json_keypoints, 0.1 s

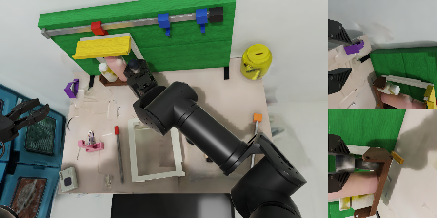R 551 62 147, 74 42 -52, -50 87 -1, 30. L 410 403 159, 73 -34 -59, -42 -91 0, 48. Camera 150 -205 829, 32 21 -93, 3 -98 -21
{"right": {"points": [461.9, 11.2, 208.7, 563.6, 40.4, 146.9, 538.8, 83.3, 146.3]}, "left": {"points": [321.8, 444.6, 229.4, 395.4, 372.3, 159.2, 424.3, 434.3, 159.0]}}

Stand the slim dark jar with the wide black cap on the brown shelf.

{"right": {"points": [464.6, 11.5, 204.4, 559.1, 53.7, 142.8, 549.1, 71.0, 142.6]}, "left": {"points": [321.8, 444.2, 229.5, 395.4, 371.8, 159.2, 424.4, 434.4, 159.0]}}
